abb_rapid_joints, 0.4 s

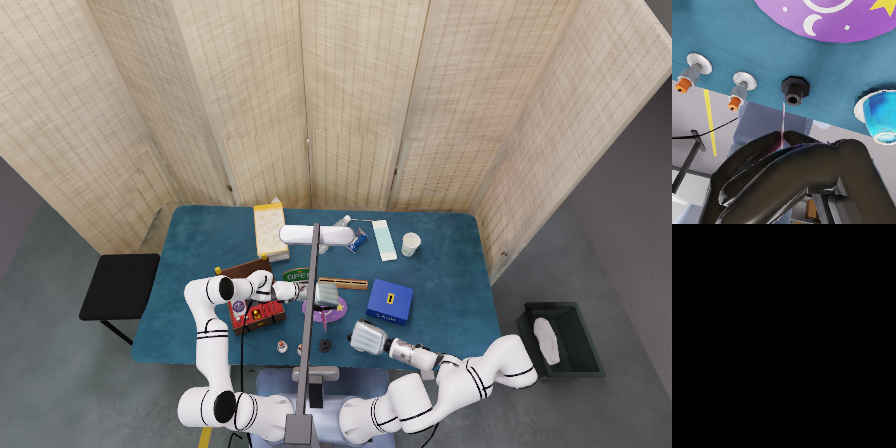R joints 23 -52 9 -122 -124 47 -45, 252 -140 190, 12 13 -98, 19 97 15, 28, tips -23 102 114, -42 124 138, -43 79 93, -54 79 74, -68 84 61. L joints -94 -74 6 -82 112 28 -27, 362 -8 141, -47 7 -88, 19 -96 -18, 1, tips 25 101 108, 51 106 129, 49 78 87, 63 78 74, 72 83 55. Camera -123 -33 1402, 56 -2 -83, 0 -100 2
T_ROB_R: MoveAbsJ [22.9,-51.9,8.8,-122.0,-123.6,47.4,-44.8], vmax, fine, tool0;
T_ROB_R: g_MoveTo 28.0;
T_ROB_R: Set_thumb [-22.6,101.7,113.6];
T_ROB_R: Set_index [-41.6,124.0,137.7];
T_ROB_R: Set_middle [-42.8,79.4,92.6];
T_ROB_R: Set_ring [-54.4,79.1,74.3];
T_ROB_R: Set_little [-68.3,84.1,61.3];
T_ROB_L: MoveAbsJ [-94.2,-74.2,6.3,-81.9,111.9,27.8,-26.9], vmax, fine, tool0;
T_ROB_L: g_MoveTo 0.7;
T_ROB_L: Set_thumb [25.1,101.2,107.6];
T_ROB_L: Set_index [51.4,106.0,129.2];
T_ROB_L: Set_middle [49.4,78.0,86.6];
T_ROB_L: Set_ring [63.1,78.0,73.6];
T_ROB_L: Set_little [72.1,83.5,54.6];

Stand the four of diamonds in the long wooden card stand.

T_ROB_R: MoveAbsJ [22.3,-54.2,6.7,-118.7,-132.0,50.9,-48.2], vmax, fine, tool0;
T_ROB_R: g_MoveTo 24.9;
T_ROB_R: Set_index [-41.6,124.1,137.7];
T_ROB_R: Set_ring [-54.3,79.1,74.3];
T_ROB_L: MoveAbsJ [-102.0,-79.5,9.0,-76.2,113.6,30.8,-39.7], vmax, fine, tool0;
T_ROB_L: g_MoveTo 0.0;
T_ROB_L: Set_thumb [25.4,101.0,108.1];
T_ROB_L: Set_index [51.5,106.4,129.4];
